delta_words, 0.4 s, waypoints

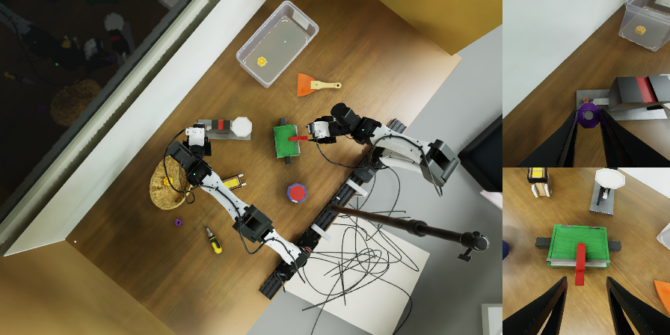R 230 1320 210, -73 68 -5, -13 -7 99, 50. L -193 1303 205, 3 65 76, 100 0 -4, 28. Camera 1424, 0 100 6, 100 0 0

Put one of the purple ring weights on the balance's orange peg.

R right 0 tipaway 0 open 1 L left 4 down 13 away 22 tipaway 1 ccw 1 tipleft 1 close 28
